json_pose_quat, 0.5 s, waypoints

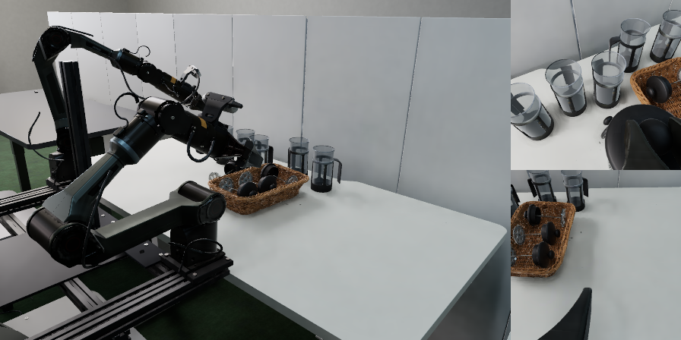R 107 -313 273, 85 1 -53, -1 -100 -2, 98. L 386 122 264, 74 -37 -56, -47 -88 -3, 26. Camera -487 -923 558, 68 64 -35, 69 -72 1
{"right": {"position": [0.107, -0.313, 0.273], "rotation": [0.008, -0.875, 0.009, -0.485], "gripper": 0.098}, "left": {"position": [0.386, 0.122, 0.264], "rotation": [0.101, 0.855, -0.219, 0.459], "gripper": 0.026}}

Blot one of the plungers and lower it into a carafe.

{"left": {"position": [0.482, 0.251, 0.294], "rotation": [0.018, 0.925, -0.079, 0.371], "gripper": 0.000}}
